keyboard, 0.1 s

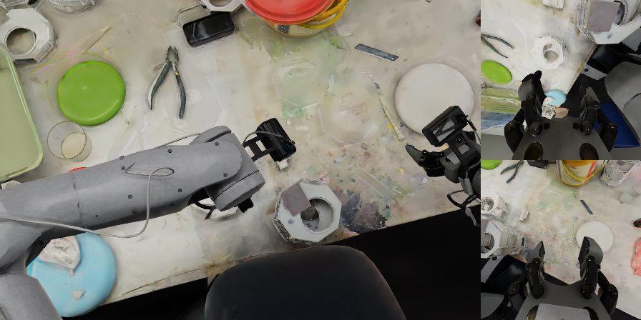R 338 1079 233, -48 64 60, 78 1 62, 69. L -12 1054 137, 4 100 3, 56 1 -83, 68. Camera 1286, 0 99 17, 100 0 0

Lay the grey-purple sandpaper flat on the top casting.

esc
